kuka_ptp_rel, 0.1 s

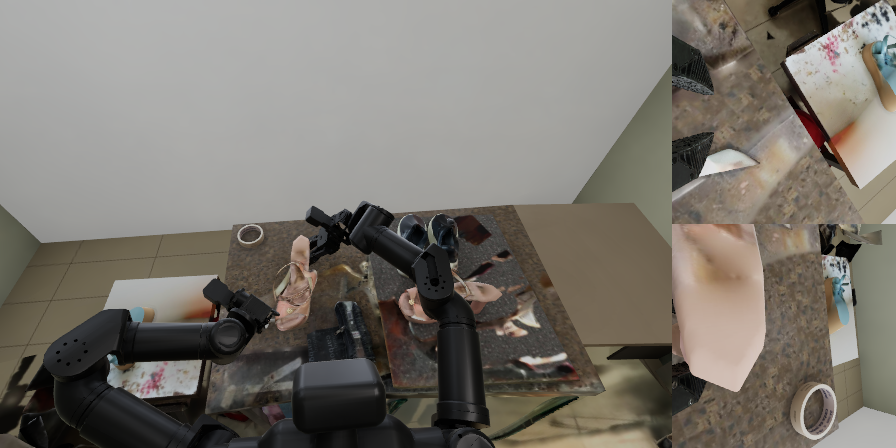R joints 78 -169 -75 -53 -71 25 50, 612 93 74, 8 69 -72, 99 -11 0, 34. L joints 48 122 51 -149 173 -54 88, 358 262 62, 20 32 -93, 85 -53 0, 37. Camera -79 -5 1009, 66 -2 -75, -5 -100 -1

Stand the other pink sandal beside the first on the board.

R: PTP_REL {A1 -0.02, A2 0.03, A3 0.06, A4 -0.03, A5 -0.01, A6 -0.04, A7 0.01}
R: GRIP(0.0)
L: GRIP(38.0)
